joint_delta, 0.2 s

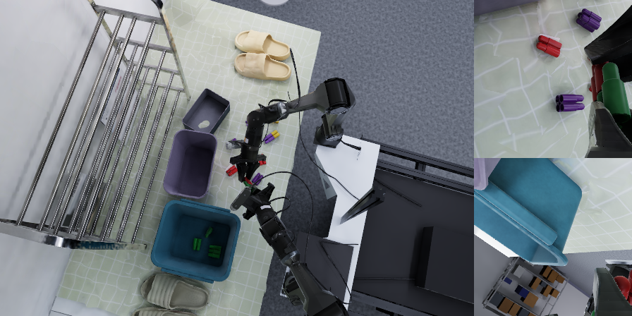R joints 21 95 -61 63 57 34, 269 -15 161, -6 81 -59, -74 -43 -51, 24. L joints -45 73 -52 -14 30 -20, 233 28 188, 38 -56 -74, -40 -82 42, 15. Camera 239 219 1309, 6 -25 -97, -97 -26 0

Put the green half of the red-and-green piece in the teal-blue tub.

R495501499489464513476 L490479500518539472485
